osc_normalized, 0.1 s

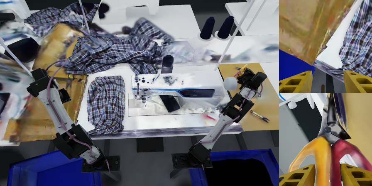R 557 -705 79, 95 -16 -25, -17 41 -90, 31. L 258 421 260, 28 17 -95, 51 -86 0, 40. Camera -174 21 976, 55 0 -84, -3 -100 -2

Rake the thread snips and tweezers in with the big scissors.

[-0.085, 0.043, 0.000, -0.020, 0.029, 0.011, 1.00, 0.000, 0.000, 0.000, 0.000, 0.000, 0.000, 0.17]
